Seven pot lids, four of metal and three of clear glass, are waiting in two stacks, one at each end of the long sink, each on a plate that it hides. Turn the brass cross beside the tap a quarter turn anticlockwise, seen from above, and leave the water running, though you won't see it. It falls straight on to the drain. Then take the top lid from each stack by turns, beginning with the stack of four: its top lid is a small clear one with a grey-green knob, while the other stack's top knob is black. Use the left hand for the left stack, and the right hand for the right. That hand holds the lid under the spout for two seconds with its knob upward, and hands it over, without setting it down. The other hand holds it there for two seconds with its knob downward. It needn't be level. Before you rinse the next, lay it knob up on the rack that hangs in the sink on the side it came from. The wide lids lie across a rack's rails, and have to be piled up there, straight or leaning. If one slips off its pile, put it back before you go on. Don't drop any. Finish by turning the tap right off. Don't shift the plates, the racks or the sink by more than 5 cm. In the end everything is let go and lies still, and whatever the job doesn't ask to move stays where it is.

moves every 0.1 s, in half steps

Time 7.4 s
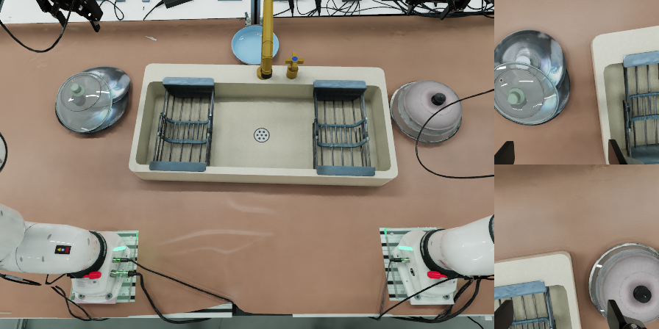C572 R620667420503600508599499484089e634595295 L381660401494600494599505486089e378595287

R471508500499514502500 L480520495501498498470
R444516498499528502500 L461540493504496497470
R417524498498538504500 L443558489504496497471
R402528498500542504500 L432568481506496496487
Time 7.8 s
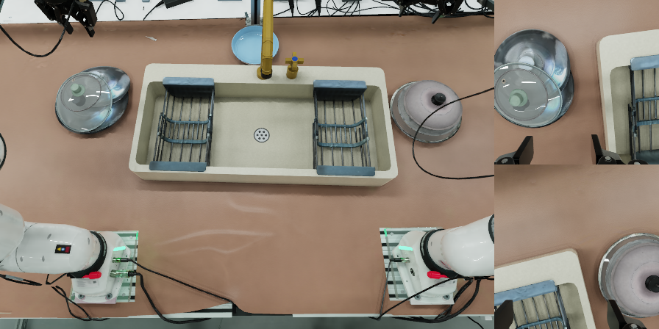C572 R613669419502600507596500472089e632595296 L376665402494600495599505488059e377595287

R398528500500544504500 L431568474507496494500
R403528503500546504500 L433562468507496494500
R406526502500548504500 L437558464508496493500
R407524505500548504500 L440556463508498493500
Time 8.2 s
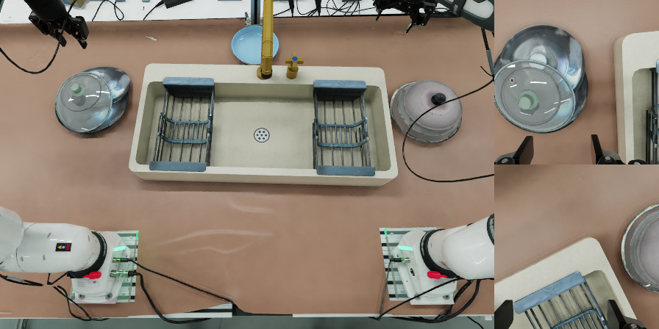C572 R598674418502600506587501451089e629597298 L365676401495600496600505492059e375595285

R406522507500548504500 L441558466508498493500
R405520508500548504500 L443558466508498493500
R404520510500546504500 L442560468508496493500
R402520511502546505500 L444560469508496493500
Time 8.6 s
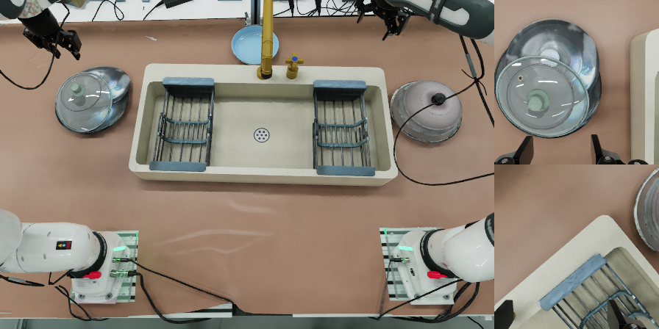C572 R585678417501600505573502432089e625599300 L356686398496600499600504494059e373594283

R401522513501546507500 L444558469508496493500
R399522512499548506500 L443558471509496491500
R400522510499548506500 L443556471509498491500
R397520511499548506500 L442556473508498493500
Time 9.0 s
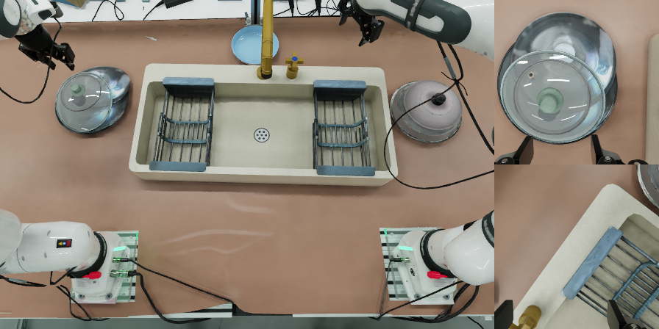C572 R571682417500600505555504417089e620601303 L346695395499600501600501497059e371594283

R397522511499548506500 L441558474510496494500
R396522510498548508500 L442560477510496494500
R396522510500548509500 L461544484507498494500
R395522512500548509500 L478526490504500495500
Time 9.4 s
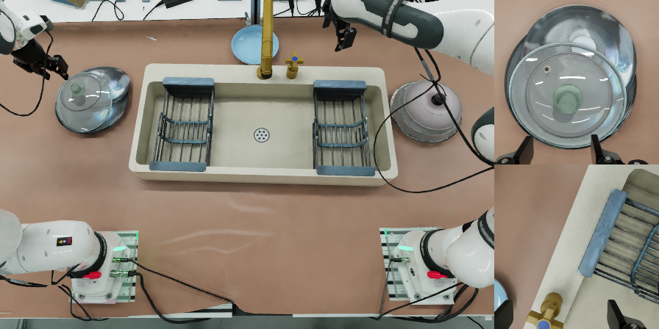C572 R557686416499600504534504406089e615605306 L338703392500600504600500500059e369594283

R400520510498544508500 L495510496
R411516511499540506500
R424512511499534506500 L504498502
R448506511500524504500 L504498502
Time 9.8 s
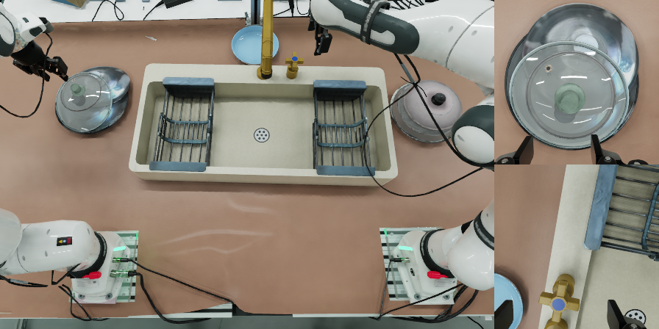C572 R545689416498600505516505401089e610609309 L337704392501600504600499500059e369594283

R457502511500520504500
R464500510498518504500
R465500508498518504500 L500500496
R466500506498516504500 L500500496
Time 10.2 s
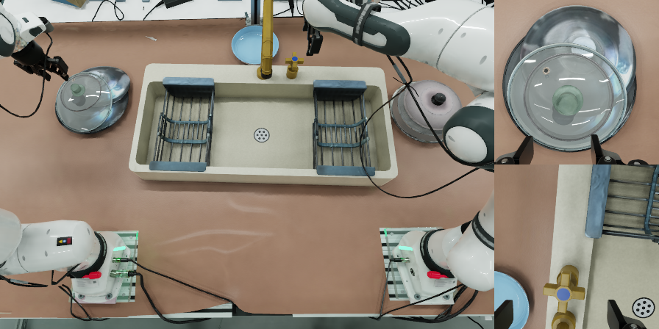C572 R541690417497600505508505400089e608612311 L338704393502600505600499499059e369594283

R469502505498514504500 L500498496
R471500504498514504500 L500498496
R471500504498512504500 L499496497
R471500504499512502500 L501496498
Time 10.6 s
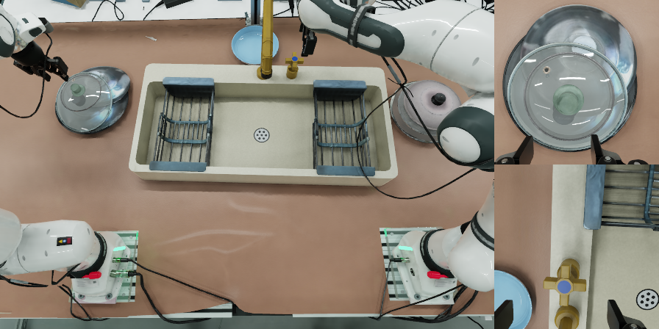C572 R538691417496600505503505400089e606613311 L337704393502600505600498499059e369594283

R478498505499510502500 L501496498
R483498503499508502500 L502496496
R489496504497506501500
R491494505
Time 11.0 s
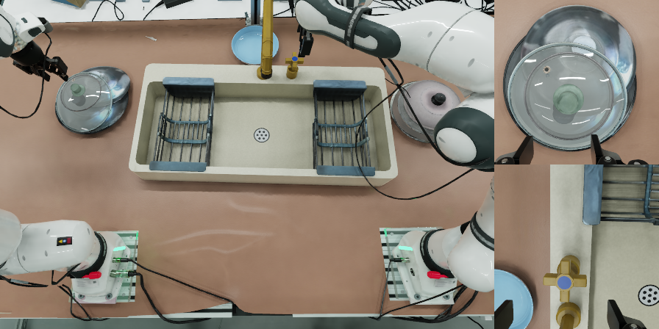C572 R536692417496600505501506400089e605614312 L337704392502600506600498499059e369594282

R492494503
R493494501
R493496501
R496498500
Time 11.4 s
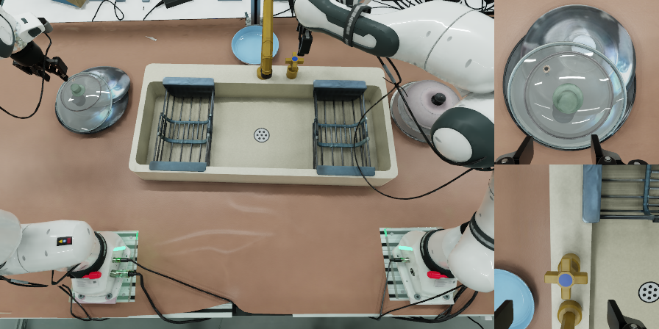C572 R535691417496600505499505400089e605615312 L338704392502600506600498499059e369594282

hold
hold
hold
hold
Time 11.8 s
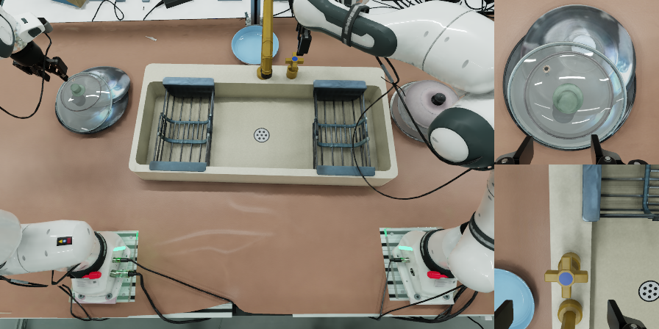C572 R535691417496600504499504400089e604616313 L338704392502600506600498499059e369594282

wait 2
R500524500
R499548502
R498572504
R496588505
R496588505
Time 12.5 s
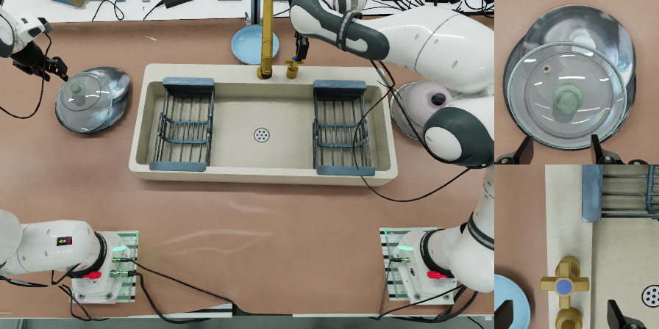C572 R535700418497600503499503400089e603618314 L338704392502600506600498499059e369594282

R496578503
R497562501
R498538499
R498528499
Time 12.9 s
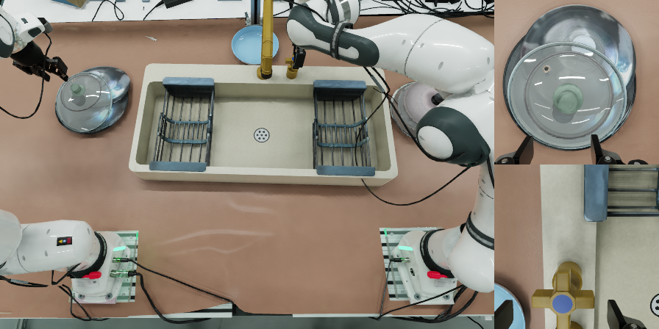C572 R534710418497600503499503400089e602621316 L338704392502600506600498499059e369594282

R498524499
R498524499
R498526499
R498528499
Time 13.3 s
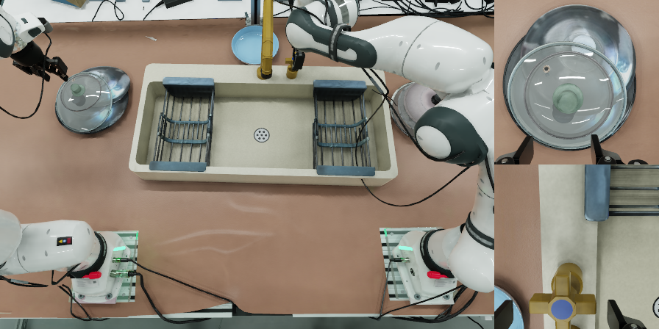C572 R534712419497600503498503400089e601621316 L338704392502600506600498499059e369594282

R498526499
R499526497
R499520497
R499514497
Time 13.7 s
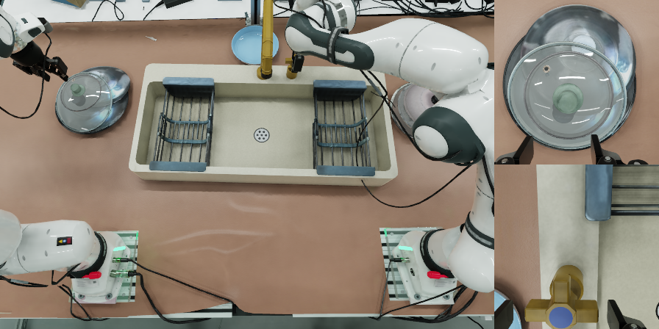C572 R534715419497600503498503400089e601622317 L338704392502600506600498499059e369594282

R499510497
R499506497
R499506497
R499506497
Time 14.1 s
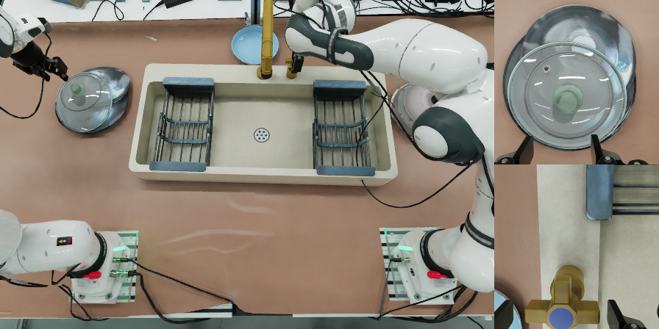C572 R534716419497600504498504400089e601622317 L338704392502600506600498499059e369594282

R500504496
R501500494
R503496495
R503492495
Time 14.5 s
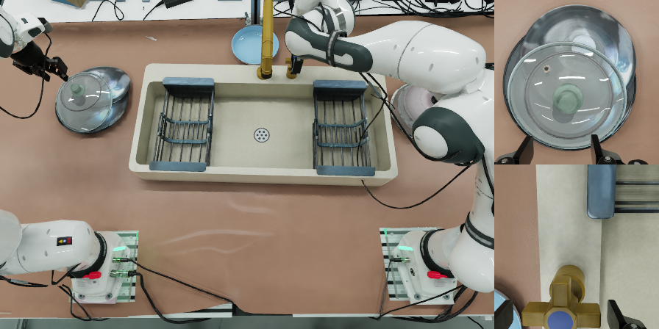C572 R534717419496600504498504400089e601622317 L338704392502600506600498499059e369594282

R503490495
R503492495
R502496496
hold
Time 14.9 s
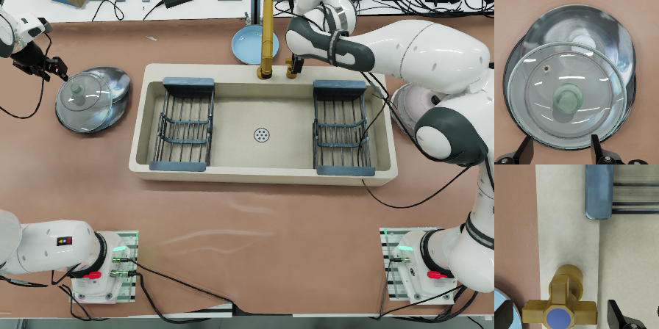C572 R534716418496600505498504400089e601621316 L338704392502600505600498499059e369594282

hold
hold
hold
hold
R499500502500498500460
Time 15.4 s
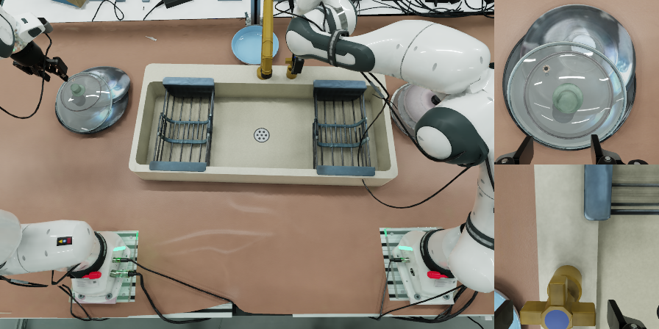C572 R534716418496600504499504400089e601621316 L338704392502600505600498499059e369594282

R499500502500498500460
R499500502500500500460
R499500502500500500460
R500502500500500500460
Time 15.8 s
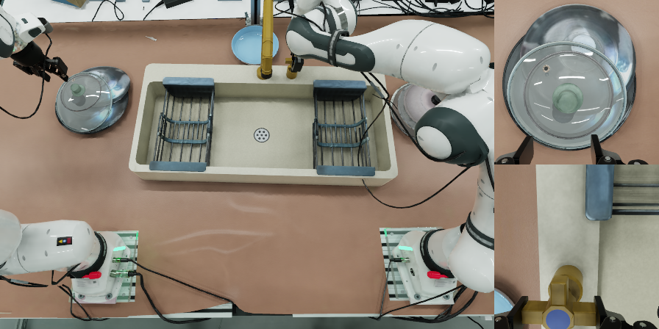C572 R534716418496600505499505400066e601621316 L338704392502600505600498499059e369594282

R500502500500500500460
R500502500500500500460
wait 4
R500502500501474498490
R500502500502448496490
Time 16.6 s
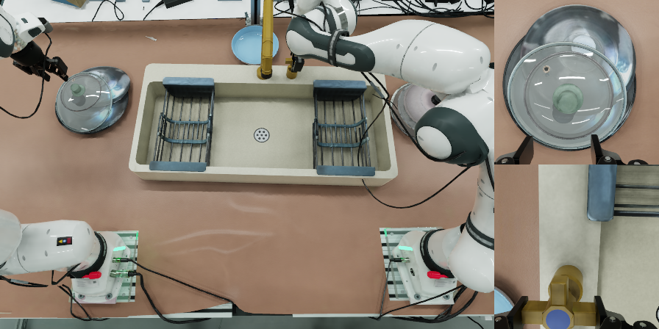C572 R534716418496600505505505400066e602621316 L338704392502600505600498499059e369594282

R500502500504426495490
R500502500504416495490
R500502500505412494490
R500500500506410492490
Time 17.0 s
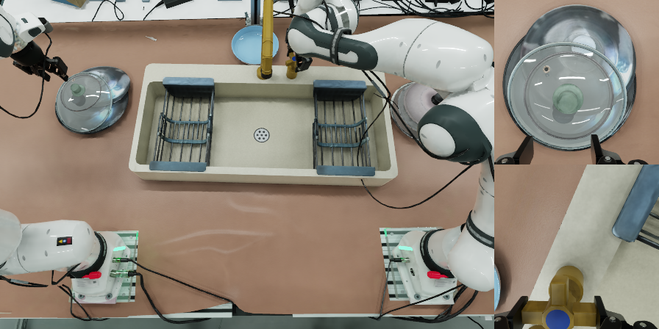C572 R534716418495600504545506411066e603621317 L338704392502600505600498499059e369594282

R500500500506410492490
R500500500506410492490
R500500500506410492490
R499500502503410493490
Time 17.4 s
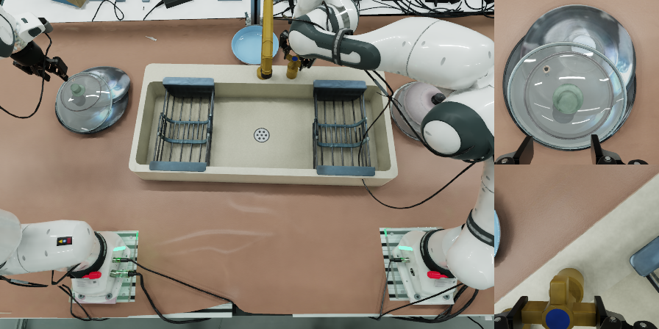C572 R534716418496600505580506441066e604621318 L338704392502600505600498499059e369594282

R499500502503412493490
R499500502503412493490
R499500502504412491490
R499500502504410491490
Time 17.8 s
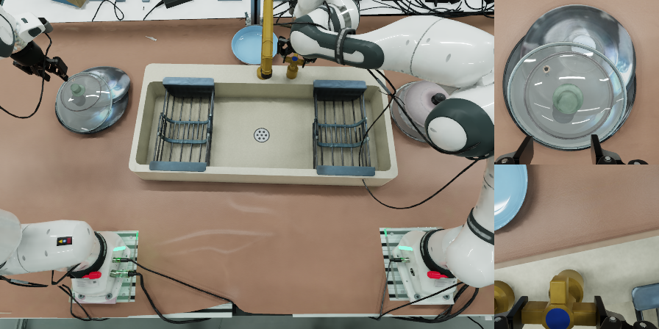C572 R534716418495600505598505483066e606621319 L338704392502600505600498499059e369594282

R499500502503436493490
R499500502503464495490
R499500502500484496490
R499500502500492496490
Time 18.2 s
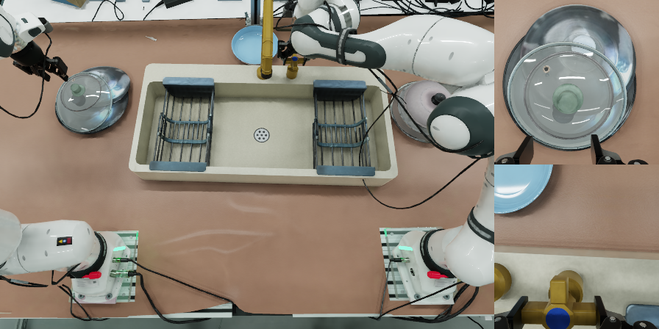C572 R534716418495600505600505503066e607621320 L338704392502600505600498499059e369594282

R499500502500496496490
hold
hold
hold
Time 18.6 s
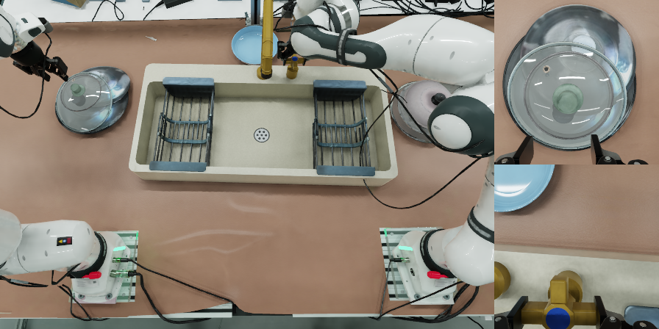C572 R534716418496600506600503505066e607621320 L338704392502600505600498499059e369594282

hold
hold
hold
hold
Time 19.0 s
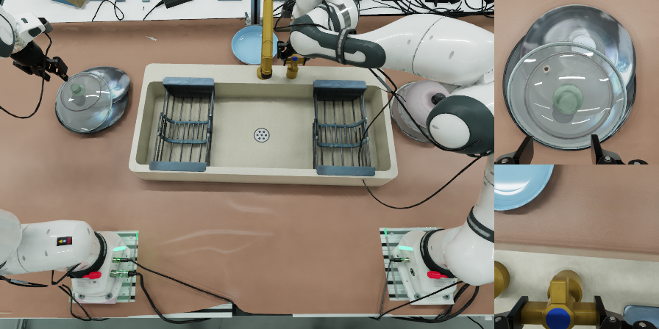C572 R534716418497600505600503505066e607622321 L338704392502600505600498499059e369594282

hold
hold
R499500502502502501514 L501524507
R499500502502500501513 L503548512
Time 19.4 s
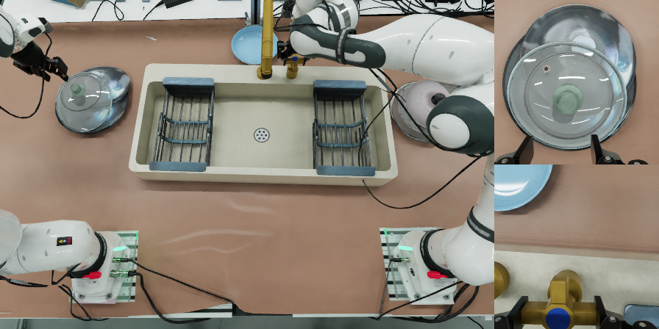C572 R534716418497600505600503504068e607622321 L338705392502600505600498499059e369594283

R499500502502500501513 L504570520
R499500502502500501508 L505584527
R503472504 L507590528
R507444503 L507588528500500500500
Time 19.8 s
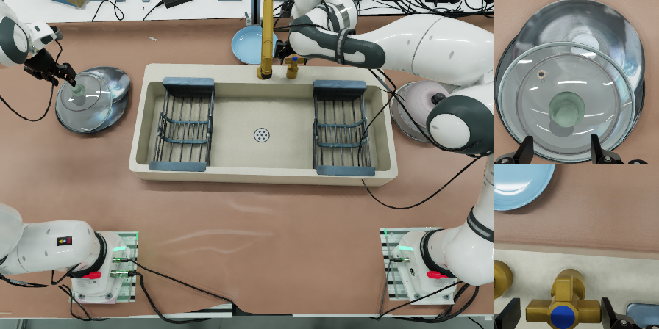C572 R533715418497600505600503504079e607622320 L338716394501600504600499498059e368597289

R509418500 L509584528
R511400490 L508580530
R512396475498500508500 L508554526
R509398462498500514500 L506532520504496497500
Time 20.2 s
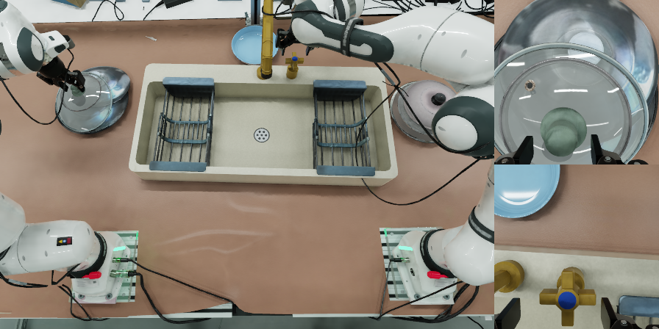C572 R532703418496600507600504504079e608619318 L338727397500600502600500497059e368600296

R509414440495500529500 L504510515504496497500
R513428420493498539500 L505498513506496496500
R520450406495496548500 L505496509506496496500
R527464400498496552500 L506498507506496496500
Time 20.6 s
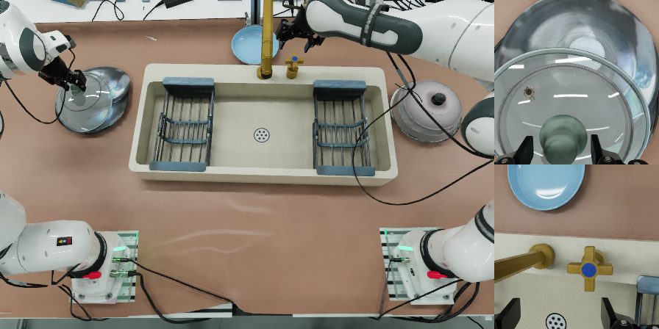C572 R529692411476597504597524503079e615609311 L338727398500600503600500498059e367601298

R533476394498498552500 L505498503
R536482391500500551500
R537484394500500551464 L502500496
R537484398503502550464 L501502494
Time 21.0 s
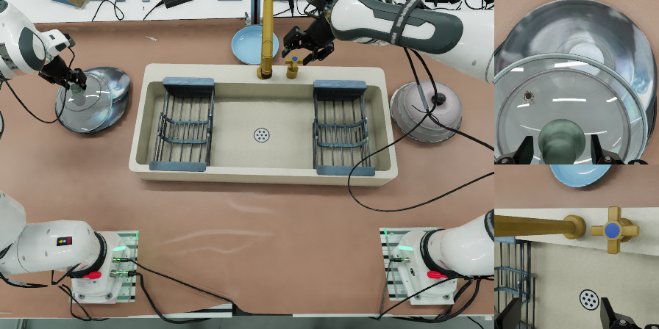C572 R528688398449586500586551503069e623599300 L339727399501600504600499499059e367601298

R539484403504504548465 L502502492
R539482408504506548482 L502502492
R539482412505506546500 L501500494
R538482414506508547500 L500498496
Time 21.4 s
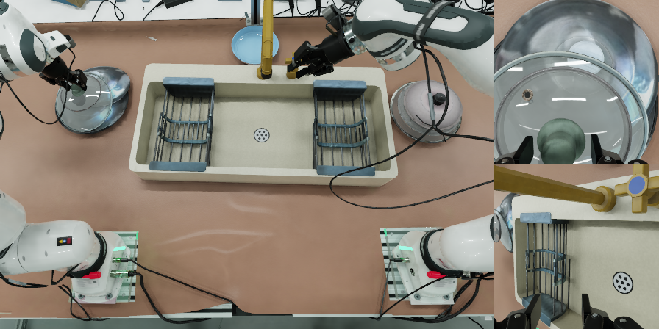C572 R528685385427569498569573501043e627594290 L339728399501600504600499499059e367601298

R539488437505506531500 L502496496
R539488441506506529500 L501494498
R535484446504506529500 L501494498
R531482448505506531500 L501496498
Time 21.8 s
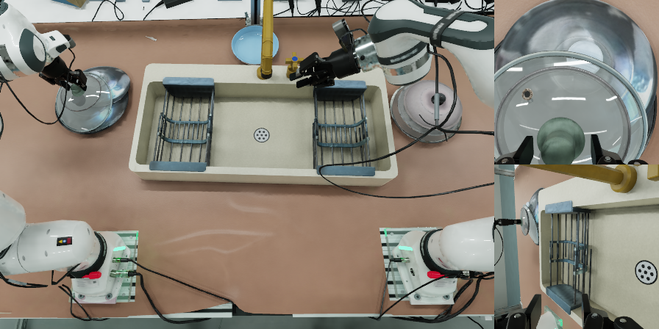C572 R528683376417556498556583500043e628591283 L339727399501600505600499499059e368601297

R535488463505506522500
R537488469506506520500
R534486474505508518500
R533484476505508518500
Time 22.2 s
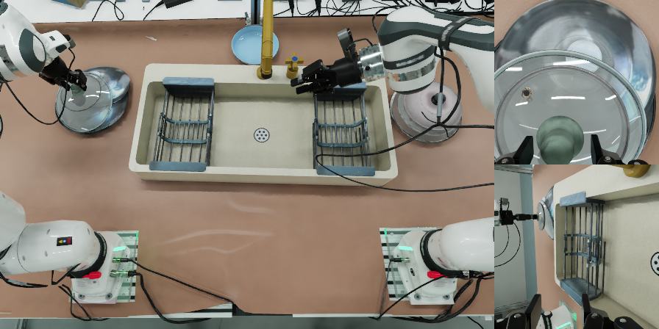C572 R528682371412547497547588500043e628590280 L339727398501600505600499499059e368601297

R534486479506508516500
R535486481506508516500
R535488481506508516500
R535488483506508516500
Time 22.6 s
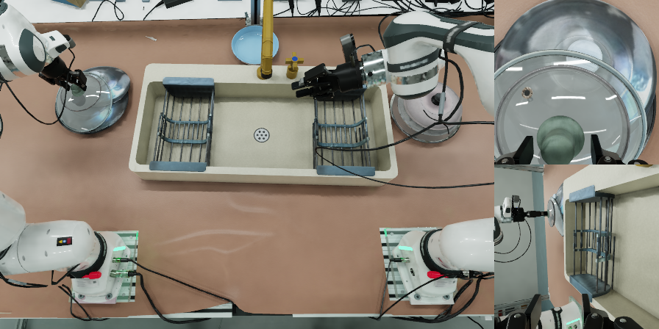C572 R528681368409541496541591499043e629590278 L339727398501600505600499499059e368601297

R535490488507510512500
R534490494507510508500
R534492498508510506500
R532490502507510503500
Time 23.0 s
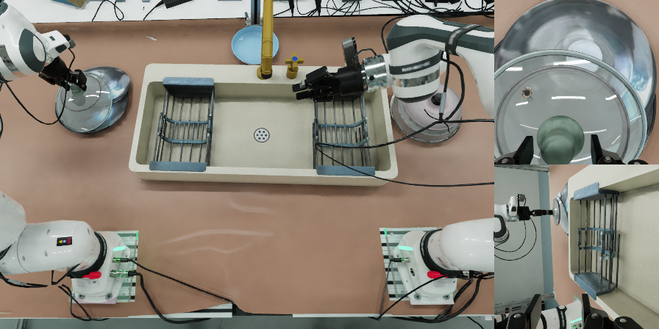C572 R529681366408538497538592499043e629590277 L339727398501600505600499499059e368601297

R532490502507508503500
R532492502507508503500
R530494501507508503500
R521496497504506502500
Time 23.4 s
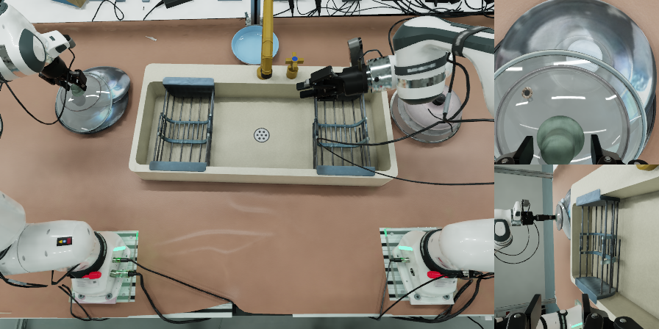C572 R532680367407537501537593500043e629589275 L339727398501600505600499499059e368601297

R511498496
hold
R496500500
R494502504
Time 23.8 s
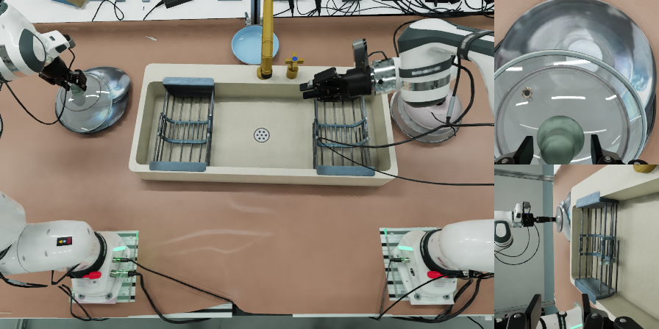C572 R533680366407537502537593501043e630589273 L339727398501600505600499499059e368601297

R494502504
R494502504
R494504504
R494504504
R494504504
R494504504
R494504504
R494502504 L500500500498500499460
R494502504 L500500500498500499460
R496500505 L499500502498500499460
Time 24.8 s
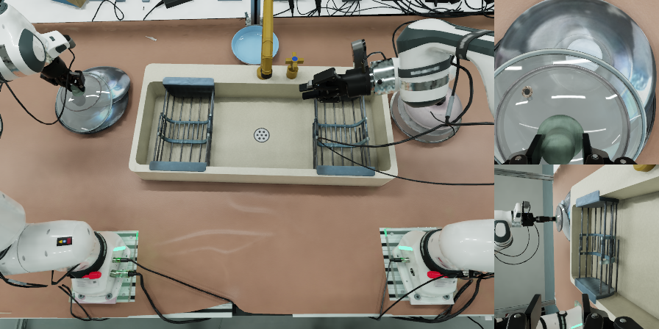C572 R533680366407537501537593500043e629589273 L339727398502600504600499499038e368601297

R496500505 L499500502500500500460
R498498504 L502506501500500500466
L502506501500500500466
L502506501500500500466
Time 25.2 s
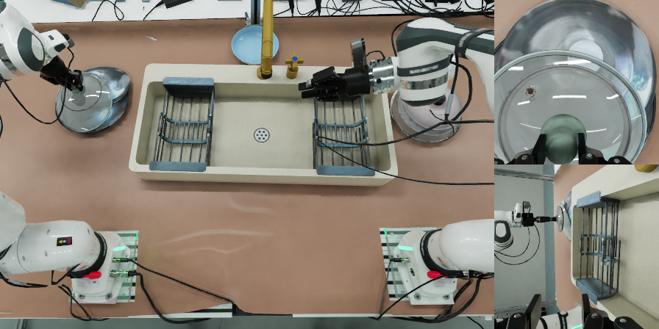C572 R532680367407536501536593500043e629589274 L339726398502600504600498499034e368601297

L502506501
L502506501
L502506501
L502506501
L502488501497500501490
L502470501
L502442501495500502490
L502414501494500504490
L512396497496498505469
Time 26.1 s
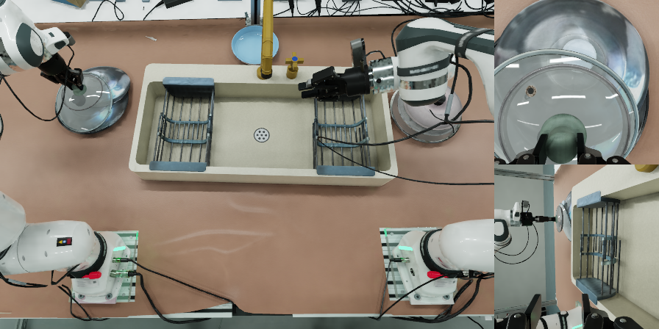C572 R532680367407536501536593500043e629589274 L341724398503600501600497498032e368600296

L520380494497498505469
L535382483497496505469
L546390473497496505490
L557408467500496504490
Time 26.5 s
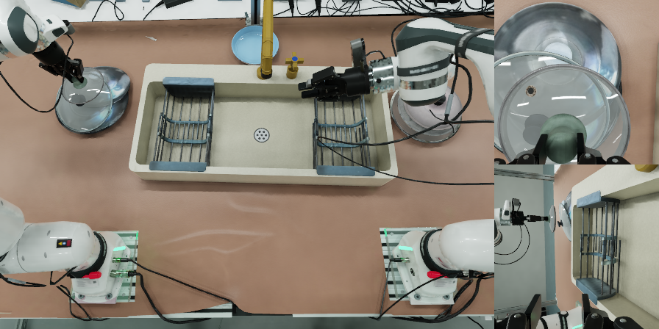C572 R532680367407536501536593500043e629589274 L348712398505600499600495497032e370598292

L565424465500496504490
L570438460501496503490
L572448455
L573450453502496501490
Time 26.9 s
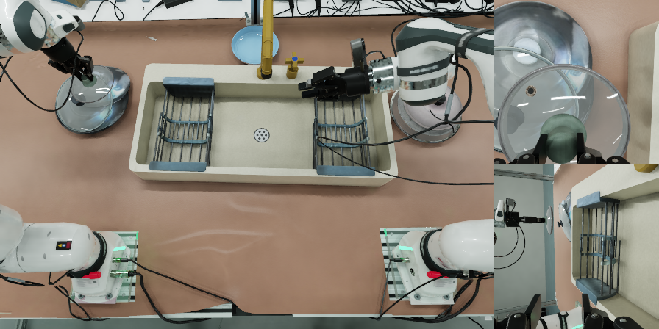C572 R532680367407537501537593500043e629589274 L361707395506600498600494497032e373595287

L574450451
L577448450503496499490
L579446451504494497490
L580446452504494497490
